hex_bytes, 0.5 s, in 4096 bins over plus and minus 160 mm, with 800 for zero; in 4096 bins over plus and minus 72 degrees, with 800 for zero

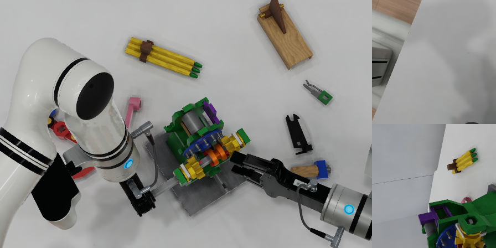R 83 826 166, -87 23 44, 14 97 -22, 30. L -68 828 114, 14 96 -23, -52 27 81, 16. Camera 935, 0 96 27, 100 0 0

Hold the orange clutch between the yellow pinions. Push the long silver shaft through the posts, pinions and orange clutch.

8008008008008008007EE7B67FB801800800800FFF
